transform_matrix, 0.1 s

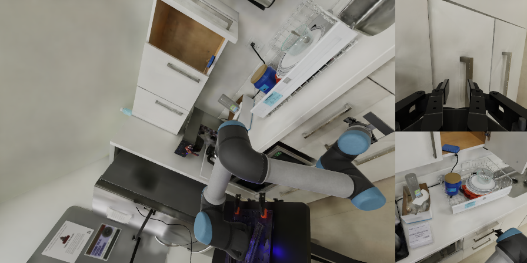R 579 -428 -200, 71 20 -68, -65 -18 -74, 29. Camera -5 -777 551, 49 86 -16, 30 -34 -89
matrix: 0.275 -0.650 0.708 0.579 -0.961 -0.185 0.204 -0.428 -0.002 -0.737 -0.676 -0.200; gripper: 0.029

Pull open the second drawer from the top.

matrix: 0.275 -0.661 0.698 0.579 -0.961 -0.188 0.201 -0.429 -0.002 -0.726 -0.688 -0.212
